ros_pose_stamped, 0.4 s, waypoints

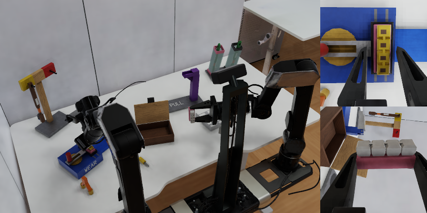R 204 -5 155, 37 92 -9, -7 12 99, 64. L 329 365 76, 49 19 -85, 37 -93 1, 38. Camera -504 504 922, 68 -36 -65, -48 -88 -1
right_pose: {position: {x: 0.2042, y: -0.0054, z: 0.1548}, orientation: {x: 0.102, y: 0.730, z: 0.656, w: 0.164}}
right_gripper: {position: 0.0637}
left_pose: {position: {x: 0.3292, y: 0.3647, z: 0.0756}, orientation: {x: -0.945, y: -0.184, z: -0.267, w: 0.047}}
left_gripper: {position: 0.0376}

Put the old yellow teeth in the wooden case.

right_pose: {position: {x: 0.2042, y: -0.0053, z: 0.1550}, orientation: {x: 0.102, y: 0.730, z: 0.656, w: 0.164}}
right_gripper: {position: 0.0526}
left_pose: {position: {x: 0.3342, y: 0.3655, z: 0.0637}, orientation: {x: -0.947, y: -0.182, z: -0.262, w: 0.046}}
left_gripper: {position: 0.0374}
